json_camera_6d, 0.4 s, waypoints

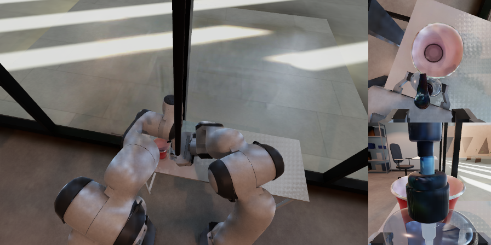R -59 147 1113, -94 6 34, 16 -81 57, 64. L -54 70 1017, -3 57 82, -17 -81 56, 38. Camera 1094, 3 -57 -82
{"right": {"position": [-0.059, 0.147, 1.113], "rotation": [-0.311, -0.588, -0.747, 0.156, -0.806, 0.570], "gripper": 0.064}, "left": {"position": [-0.054, 0.070, 1.017], "rotation": [-0.984, 0.126, -0.124, -0.174, -0.811, 0.559], "gripper": 0.038}}

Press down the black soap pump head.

{"right": {"position": [-0.060, 0.151, 1.116], "rotation": [-0.313, -0.585, -0.748, 0.151, -0.808, 0.569], "gripper": 0.059}, "left": {"position": [-0.054, 0.075, 1.011], "rotation": [-0.987, 0.115, -0.109, -0.157, -0.811, 0.563], "gripper": 0.017}}
